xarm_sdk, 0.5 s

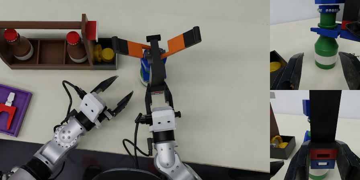R 316 -23 111, 97 23 3, 23 -97 1, 30. L 313 59 82, 78 -63 -2, -63 -78 0, 49. Camera 80 3 967, 25 3 -97, 11 -99 0
right.set_servo_cartesian([315.7, -23.1, 111.5, 26.8, -88.3, 166.4])
right.set_gripper_position(308)
left.set_servo_cartesian([313.1, 58.9, 81.5, -178.0, -89.0, -41.1])
left.set_gripper_position(501)

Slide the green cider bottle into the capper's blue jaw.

right.set_servo_cartesian([318.8, -24.9, 97.2, 26.8, -88.5, 166.1])
right.set_gripper_position(0)
left.set_servo_cartesian([313.2, 59.0, 81.5, -177.6, -89.0, -41.6])
left.set_gripper_position(508)
